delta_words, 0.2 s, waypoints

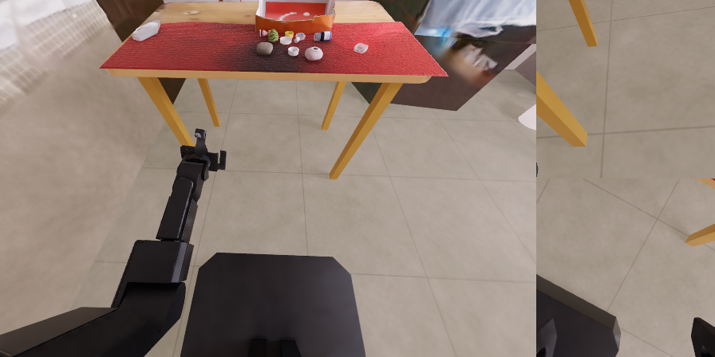R 218 49 313, -20 90 38, 89 0 45, 76. L -220 496 407, -3 50 87, 99 15 -5, 99. Base. Camera 286, 0 86 50, 100 0 0

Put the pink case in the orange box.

R right 1 near 1 tipaway 0 close 1 B519504500
